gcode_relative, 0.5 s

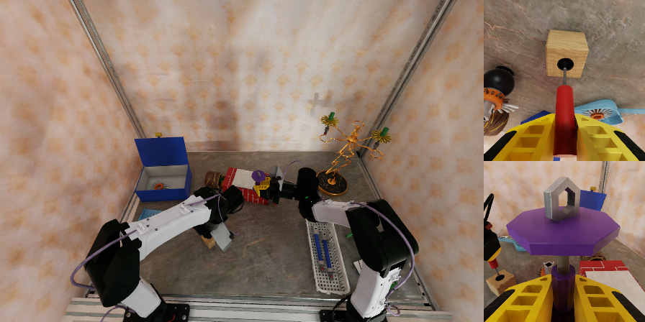R 385 -10 196, 25 97 -8, 97 -25 0, 16. L 251 169 125, 24 29 -93, -78 63 0, 16. Camera -86 24 823, 69 3 -72, 4 -100 -1

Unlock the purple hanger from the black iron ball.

T1 G91 G1 X0.0 Y0.0 Z0.0 A0.0 B0.0 C0.0 S0.0
T2 G91 G1 X1.0 Y-1.4 Z-14.5 A1.1 B1.4 C0.0 S0.0
